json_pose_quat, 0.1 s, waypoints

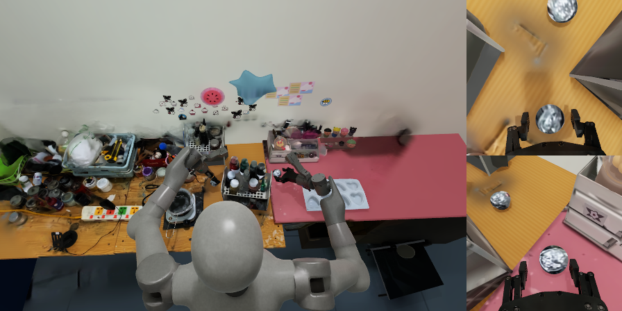R 536 -234 86, 58 52 -63, 67 -74 1, 57. L 536 111 54, 13 -33 -94, -81 -58 9, 58. Camera -87 -15 1191, 56 2 -83, 0 -100 -3
{"right": {"position": [0.536, -0.234, 0.086], "rotation": [0.152, -0.841, -0.326, -0.405], "gripper": 0.057}, "left": {"position": [0.536, 0.111, 0.054], "rotation": [0.120, 0.878, -0.444, 0.132], "gripper": 0.058}}

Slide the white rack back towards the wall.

{"right": {"position": [0.450, -0.234, 0.074], "rotation": [0.104, -0.862, -0.203, -0.453], "gripper": 0.053}, "left": {"position": [0.554, 0.098, 0.079], "rotation": [0.159, 0.838, -0.472, 0.223]}}
